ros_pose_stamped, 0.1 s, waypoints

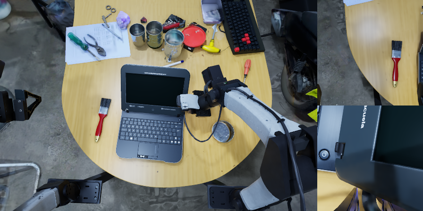R 338 -135 32, -4 42 -91, 99 12 1, 27. L 273 350 322, 48 -1 -88, -3 -100 -1, 98. Camera 156 -11 723, 27 1 -96, 4 -100 0
right_pose: {position: {x: 0.3380, y: -0.1349, z: 0.0318}, orientation: {x: -0.648, y: -0.730, z: -0.149, w: 0.157}}
right_gripper: {position: 0.0271}
left_pose: {position: {x: 0.2732, y: 0.3505, z: 0.3222}, orientation: {x: -0.969, y: 0.014, z: -0.246, w: 0.000}}
left_gripper: {position: 0.0982}

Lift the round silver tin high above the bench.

right_pose: {position: {x: 0.3328, y: -0.1453, z: 0.0797}, orientation: {x: -0.649, y: -0.730, z: -0.148, w: 0.155}}
right_gripper: {position: 0.0270}
left_pose: {position: {x: 0.2732, y: 0.3504, z: 0.3223}, orientation: {x: -0.969, y: 0.014, z: -0.246, w: 0.000}}
